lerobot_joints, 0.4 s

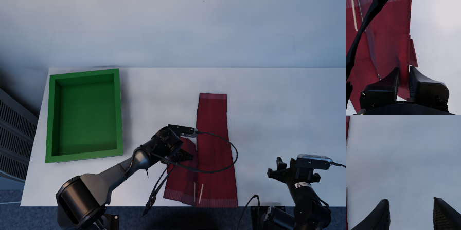R joints -29 26 -26 20 50 -27, 178 -318 200, 71 -8 -70, -12 -99 0, 34. L joints -50 97 -70 -2 64 -38, 205 40 133, -1 -6 -100, 19 98 -6, 12. Camera 7 42 1063, 36 -1 -93, -2 -100 0
{"right_j1.pos": -29.1, "right_j2.pos": 26.4, "right_j3.pos": -26.1, "right_j4.pos": 20.3, "right_j5.pos": 49.6, "right_j6.pos": -27.5, "right_grip.pos": 34, "left_j1.pos": -49.6, "left_j2.pos": 96.5, "left_j3.pos": -70.1, "left_j4.pos": -2.3, "left_j5.pos": 63.6, "left_j6.pos": -37.8, "left_grip.pos": 12}

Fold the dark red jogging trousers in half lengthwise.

{"right_j1.pos": -29.1, "right_j2.pos": 26.4, "right_j3.pos": -26.1, "right_j4.pos": 20.4, "right_j5.pos": 49.6, "right_j6.pos": -27.5, "right_grip.pos": 34, "left_j1.pos": -42.1, "left_j2.pos": 95.5, "left_j3.pos": -58.6, "left_j4.pos": -0.2, "left_j5.pos": 55.6, "left_j6.pos": -31.0, "left_grip.pos": 0}
